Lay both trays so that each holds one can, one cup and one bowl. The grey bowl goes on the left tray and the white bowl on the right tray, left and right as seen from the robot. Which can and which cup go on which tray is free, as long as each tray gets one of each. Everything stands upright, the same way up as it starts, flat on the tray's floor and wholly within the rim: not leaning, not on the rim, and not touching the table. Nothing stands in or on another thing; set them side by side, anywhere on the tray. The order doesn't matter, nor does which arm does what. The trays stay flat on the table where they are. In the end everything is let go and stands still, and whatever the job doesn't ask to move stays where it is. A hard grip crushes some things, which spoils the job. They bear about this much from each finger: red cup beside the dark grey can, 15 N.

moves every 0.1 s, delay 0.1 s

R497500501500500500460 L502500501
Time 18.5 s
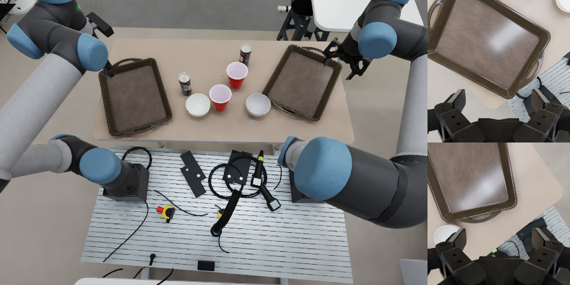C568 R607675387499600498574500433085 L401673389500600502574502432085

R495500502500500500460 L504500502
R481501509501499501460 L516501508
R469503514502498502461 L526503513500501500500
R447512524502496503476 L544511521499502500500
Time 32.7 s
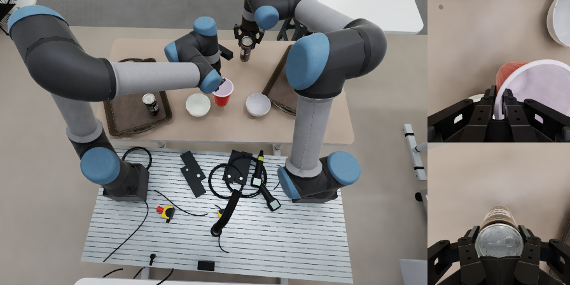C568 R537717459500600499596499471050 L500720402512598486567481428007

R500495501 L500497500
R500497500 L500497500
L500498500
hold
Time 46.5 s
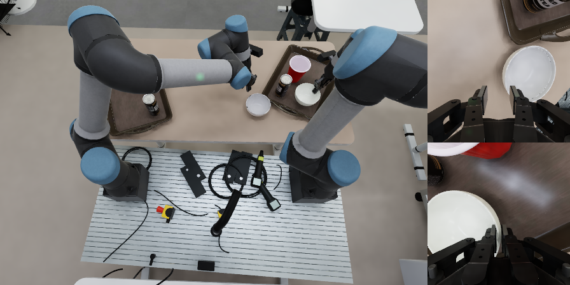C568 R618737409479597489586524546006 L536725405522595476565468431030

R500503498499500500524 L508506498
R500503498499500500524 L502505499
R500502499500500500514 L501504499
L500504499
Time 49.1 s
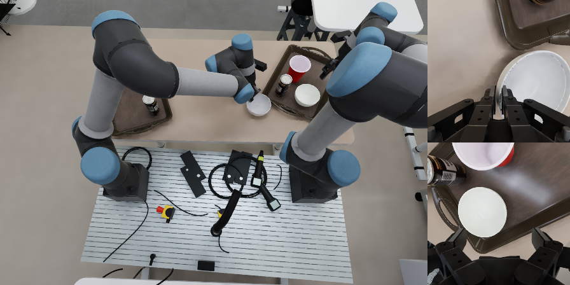C568 R621712410479597488586524545085 L541740400522595476564467431007

L500490500500500500493
L500475500500500500493
L501462500
L501464501
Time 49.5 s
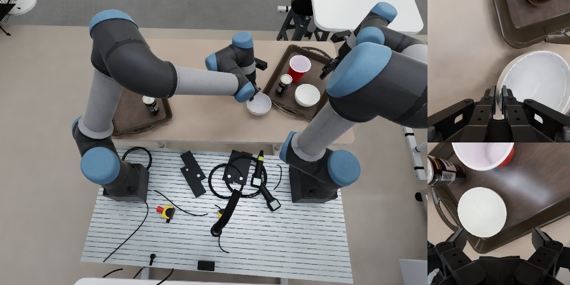C568 R621712410479597488586524545085 L541734400521595476565468431007

L501474501
L501487500
L501491500
L501494501
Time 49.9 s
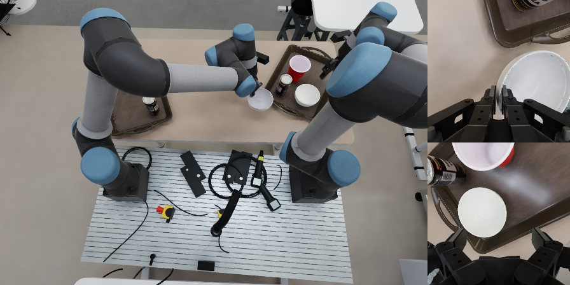C568 R621712411479597488586524546085 L541729400521595476565468431007

L501495501
L501495501
L500496501
L500497500
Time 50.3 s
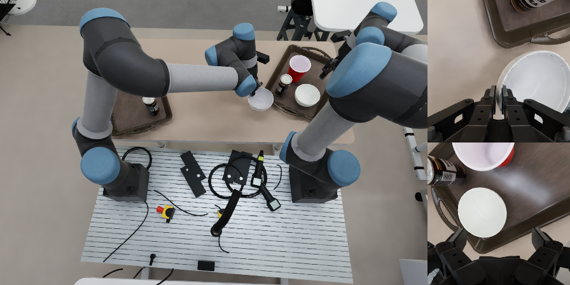C568 R621712411479597488586524546085 L541728400522595476565468431007

hold
hold
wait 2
L497497500
L495494500
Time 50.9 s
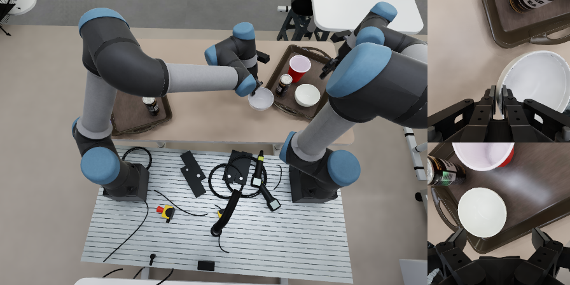C568 R621712411479597488586524546085 L541727400522595476565468431007

L480478498
L467466497
L444450495
L432446494
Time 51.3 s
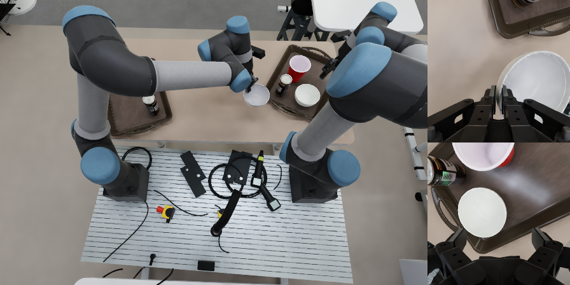C568 R621712411479597488586524546085 L531716400522595476565468431007

L419452493
L417464493
L415483492
L416492492
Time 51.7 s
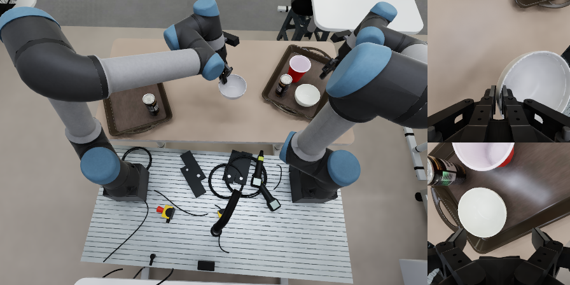C568 R621712411479597488586524546085 L501701398522595477565468431007

L416500492
L416500492
L416501491
L416501491
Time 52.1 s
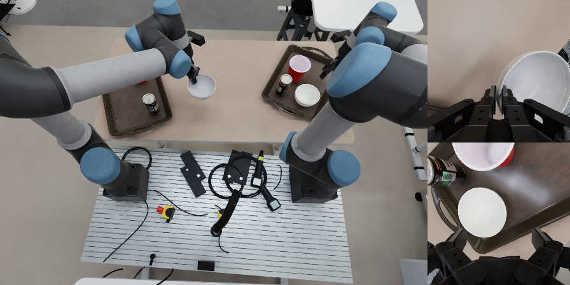C568 R621712411479597488586524546085 L470701397522595477565468431007

L416502492
L416501492
L415501492
L415501491
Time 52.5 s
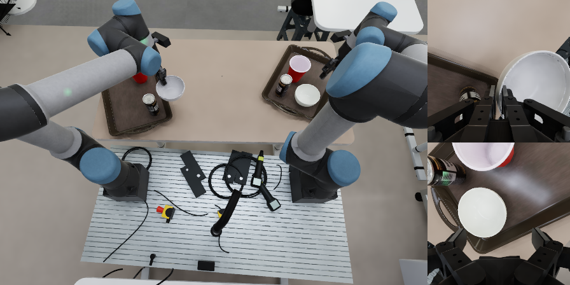C568 R621712411479597488586524546085 L439701395522595477565468431007

L416502492
L417502491
L421504492
L426506492
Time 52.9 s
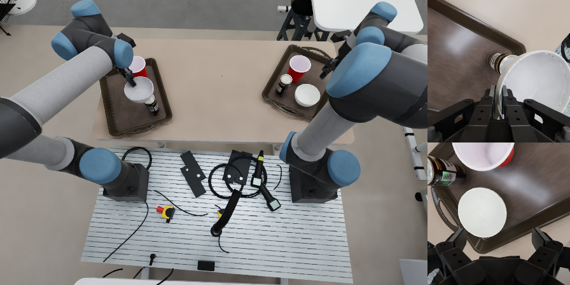C568 R621712411479597488586524546085 L409701393522595477565468431007

L444520494
L458533496
L479551497
L489560498
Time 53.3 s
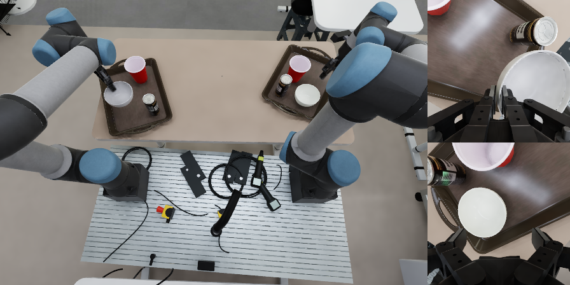C568 R621712411479597488586524546085 L392711393522595477565468431007

L498560498
L499552499
L500538499
L500529498
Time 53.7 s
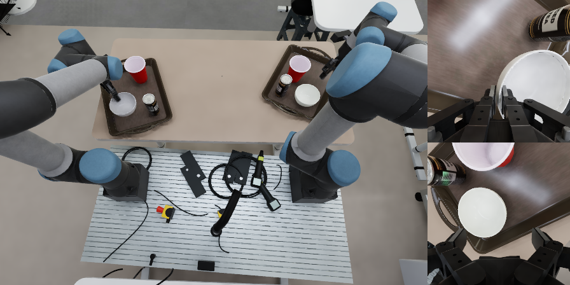C568 R621712411479597488586524546085 L391730393522595477565468431007

L500521498
L500519498
L500515499
L500513498
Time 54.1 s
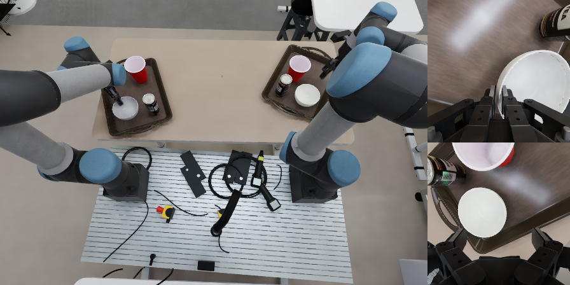C568 R621712411479597488586524546085 L391736393522595477565468431007

L500509498
L500507498
L500504498499500500523
L500503498499500500523
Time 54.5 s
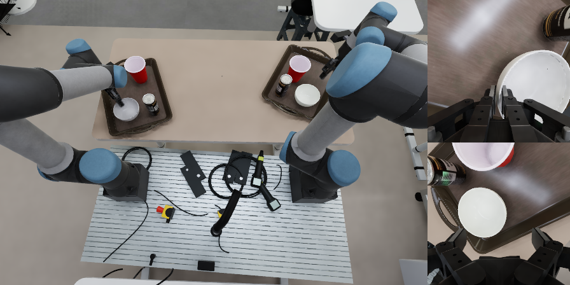C568 R621712411479597488586524546085 L391737393522595477565468431007

L500502498499500500523
L500502498499500500512
L500502499
hold
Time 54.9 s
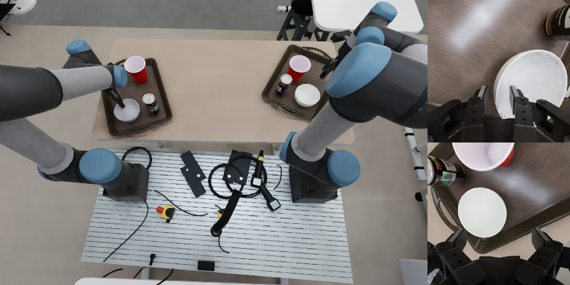C568 R621712411479597488586524546085 L391738392522595476565468431030

hold
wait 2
L499497500
L499495501
L496482504
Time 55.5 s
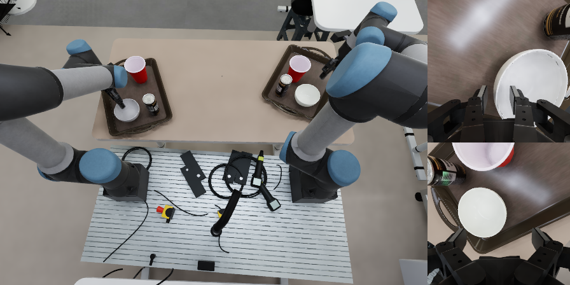C568 R621712411479597488586524546085 L391737392522594476565467431030

L494471507
L492454509
L492447509
L494449507501500500540
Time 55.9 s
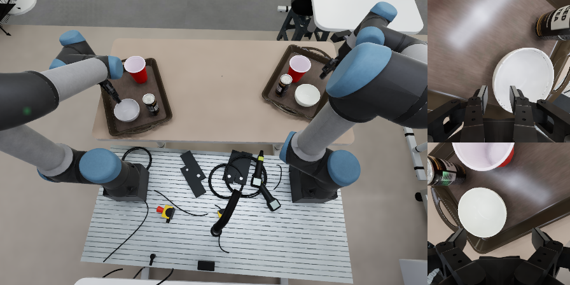C568 R621712411479597488586524546085 L389724395522594475565467431030

L496458504501500500540
L499474502501500500540
L499484502501500500540
L499494501501500500528
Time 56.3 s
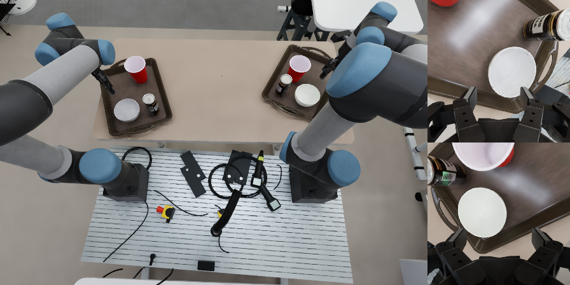C568 R621712411479597488586524546085 L388713395522594475565467431069

L499496501501500500516
L500497501
L500497501
L500497501
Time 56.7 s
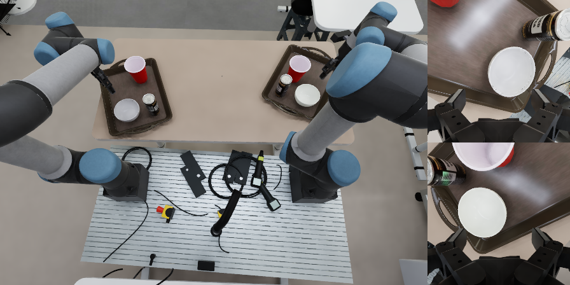C568 R621712411479597488586524546085 L388713395522594476565467431085

hold
hold
hold
hold
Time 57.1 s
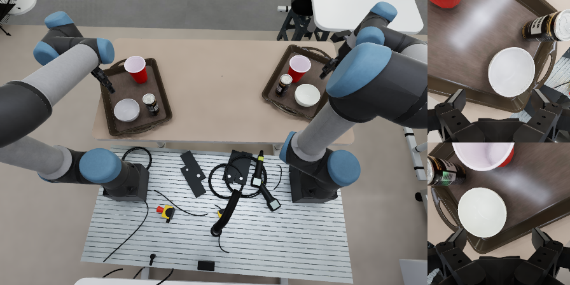C568 R621712411479597488586524546085 L388712396522595476565467431085

hold
hold
hold
hold
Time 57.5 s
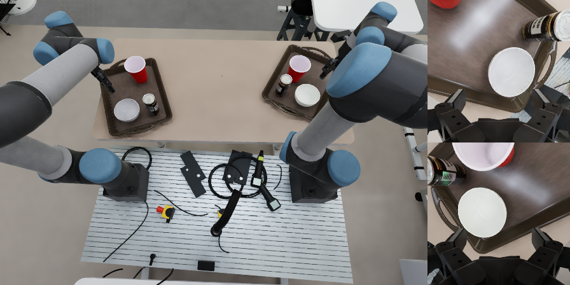C568 R621712411479597488586524546085 L388712396522595476565467431085

hold
hold
hold
hold
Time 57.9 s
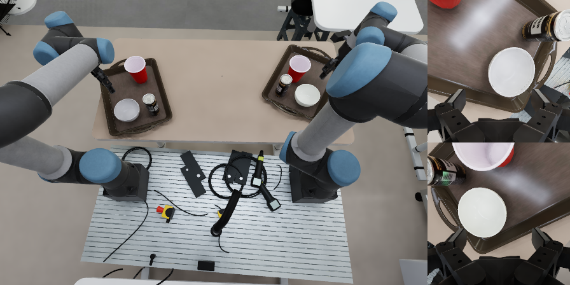C568 R621712411479597488586524546085 L388712396522595476565467431085

hold
hold
hold
hold
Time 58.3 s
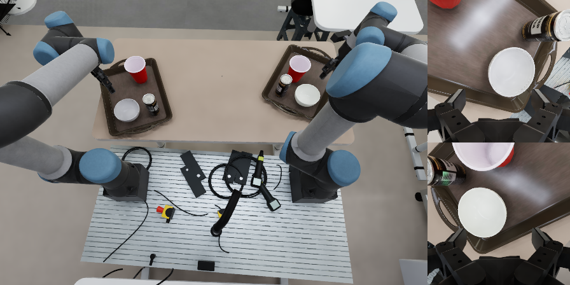C568 R621712411479597488586524546085 L388712396522595476565467431085

done
